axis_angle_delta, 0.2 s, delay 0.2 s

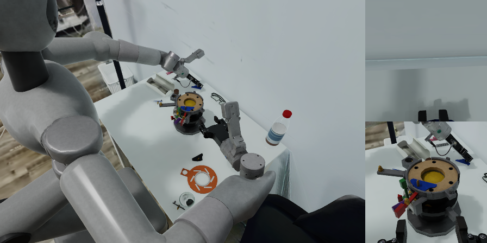R 400 -245 268, 31 90 -31, 95 -32 -1, 49. L 691 125 23, 61 -17 -77, -5 -98 18, 12. Camera 21 -565 878, 39 49 -78, 78 -63 0

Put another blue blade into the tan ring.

right position: 0.0 0.0 0.0; rotation: 0.47 0.19 -0.86 0.1; gripper: 5.0
left position: -0.1 0.1 -0.2; rotation: 0.77 0.12 -0.63 0.6; gripper: 1.1
